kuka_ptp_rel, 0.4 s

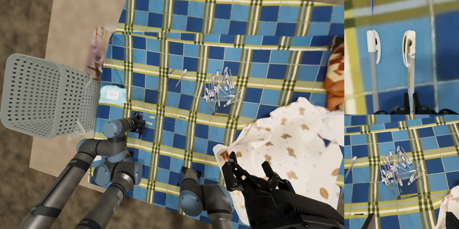R joints -72 -52 -111 -78 80 17, 370 -318 438, 51 -2 -86, -3 -100 0, 88. L joints -78 -81 -149 -39 90 -257, 308 179 22, 1 0 -100, -100 2 -1, 8. Camera 465 -113 781, -7 11 -99, 23 -97 -12

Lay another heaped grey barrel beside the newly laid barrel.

L: PTP_REL {A1 0.06, A2 -0.02, A3 0.26, A4 -0.54, A5 -0.02, A6 0.29}
L: GRIP(20.1)
